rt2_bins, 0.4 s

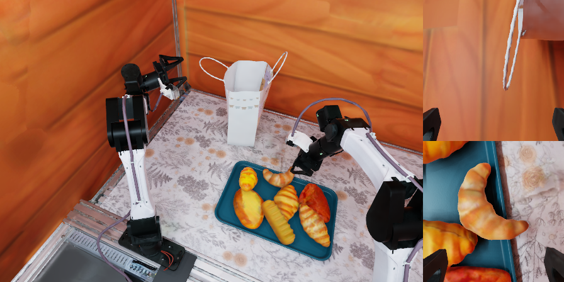R 409 -30 124, 9 40 -91, 99 -14 3, 75. L 508 446 295, 75 -65 12, 15 -1 -99, 86. Camera -215 24 849, 61 26 -75, 40 -92 1

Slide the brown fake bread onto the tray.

0 128 128 128 128 128 128 49 128 128 128 128 128 128 13
